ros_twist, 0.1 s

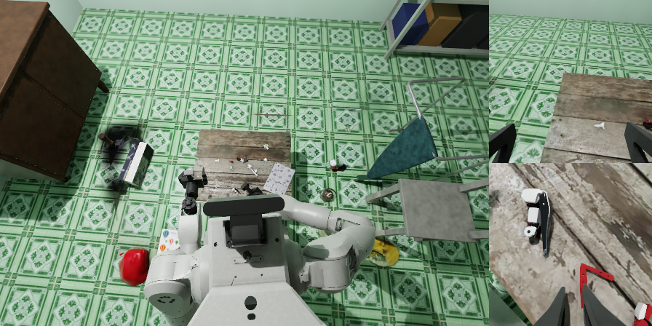R 357 -33 23, 39 37 -84, 68 -73 -1, 15. L 454 238 258, 94 -3 -35, -3 -100 0, 89. Camera 60 -3 1391, 34 -1 -94, -8 -100 -1

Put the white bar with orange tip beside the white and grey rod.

right_twist: {linear: {x: 0.062, y: -0.027, z: 0.160}, angular: {x: 0.01, y: 0.01, z: -0.25}}
right_gripper: {position: 0.024}
left_twist: {linear: {x: 0.000, y: 0.000, z: 0.000}, angular: {x: 0.00, y: 0.00, z: 0.00}}
left_gripper: {position: 0.089}
